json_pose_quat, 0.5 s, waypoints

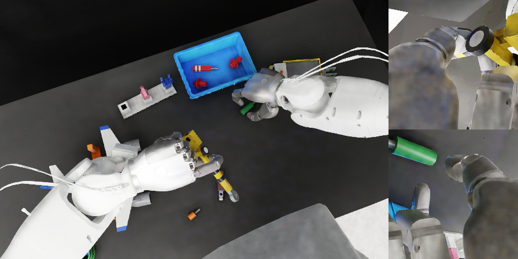R 449 -159 40, -9 18 -98, -97 -24 5, 27, tips -43 -81 195, -38 -114 194, -19 -80 96, 0 -82 92, 20 -87 81. L 330 4 256, 10 -67 -74, 4 -74 68, 10, tips -39 91 191, -38 109 193, -17 78 100, 1 80 93, 21 83 84. Camera 256 60 998, 19 -7 -98, -35 -94 0
{"right": {"position": [0.449, -0.159, 0.040], "rotation": [0.043, -0.783, 0.614, 0.094], "gripper": 0.027, "thumb": [-0.043, -0.081, 0.195], "index": [-0.038, -0.114, 0.194], "middle": [-0.019, -0.080, 0.096], "ring": [0.000, -0.082, 0.092], "little": [0.020, -0.087, 0.081]}, "left": {"position": [0.330, 0.004, 0.256], "rotation": [0.361, 0.931, 0.038, 0.038], "gripper": 0.010, "thumb": [-0.039, 0.091, 0.191], "index": [-0.038, 0.109, 0.193], "middle": [-0.017, 0.078, 0.100], "ring": [0.001, 0.080, 0.093], "little": [0.021, 0.083, 0.084]}}

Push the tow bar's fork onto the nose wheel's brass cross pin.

{"right": {"position": [0.417, -0.137, 0.065], "rotation": [0.043, -0.602, 0.718, 0.346], "gripper": 0.030, "thumb": [-0.042, -0.081, 0.195], "index": [-0.038, -0.113, 0.194], "little": [0.020, -0.088, 0.081]}, "left": {"gripper": 0.000}}
